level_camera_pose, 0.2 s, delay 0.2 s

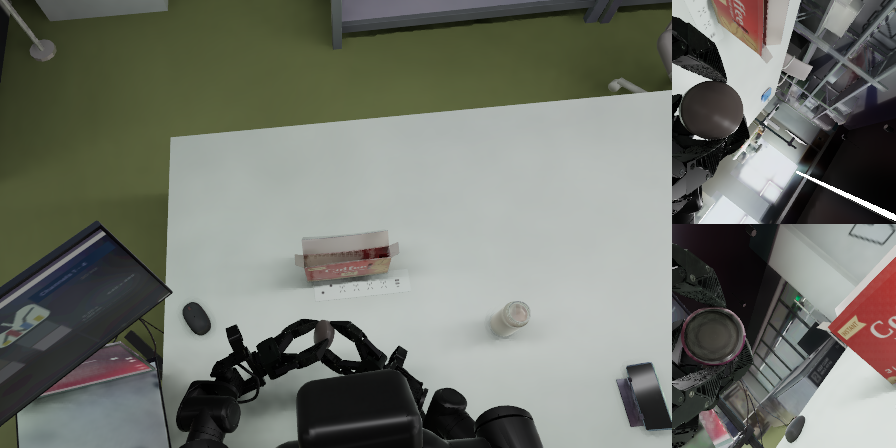R -54 1217 233, -80 -9 59, -47 70 -54, 68. L -47 1209 234, 89 -4 45, 34 -59 -73, 67. Camera 1468, -2 92 39, 100 2 0
R487804308420491559453570446068 L488802309589496545534441427067

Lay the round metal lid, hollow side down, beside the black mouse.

R487804308419491559453570446033 L488802309589496545534441427026
